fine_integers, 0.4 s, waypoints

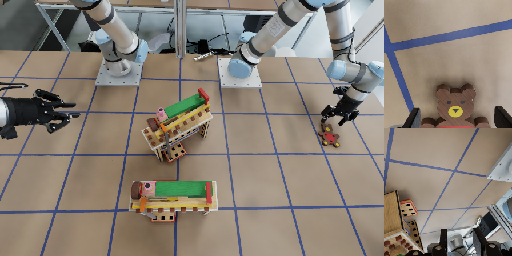R 513 -345 301, -54 47 -70, -83 -44 35, 34. L 394 791 37, 25 -4 -97, 17 99 1, 86. Camera 869 24 809, -50 5 -87, 2 100 4
51289,-34496,30140,-23174,16190,11798,3363,39386,79098,3749,2484,28761,-235,8598

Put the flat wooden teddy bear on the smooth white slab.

51296,-34498,30147,-23169,16201,11794,3356,39927,79016,1663,2496,28779,-234,8529
